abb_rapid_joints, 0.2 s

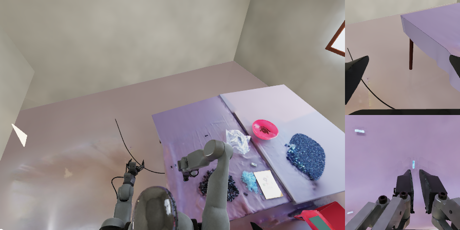R joints 47 75 -126 98 -108 25 16, 412 -150 35, 0 0 -100, -100 -6 0, 13. L joints 76 -80 -32 -115 -5 24 6, 539 230 172, 95 -11 -29, -12 -99 -2, 98. Camera -84 -57 1348, 68 0 -73, -3 -100 -2
T_ROB_R: MoveAbsJ [46.5,75.4,-126.4,97.6,-107.5,24.5,16.4], vmax, fine, tool0;
T_ROB_R: g_MoveTo 12.8;
T_ROB_L: MoveAbsJ [75.8,-80.4,-31.6,-114.7,-5.4,24.2,6.1], vmax, fine, tool0;
T_ROB_L: g_MoveTo 98.4;

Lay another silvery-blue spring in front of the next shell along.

T_ROB_R: MoveAbsJ [45.6,75.4,-126.4,97.0,-107.6,24.4,16.1], vmax, fine, tool0;
T_ROB_R: g_MoveTo 13.3;
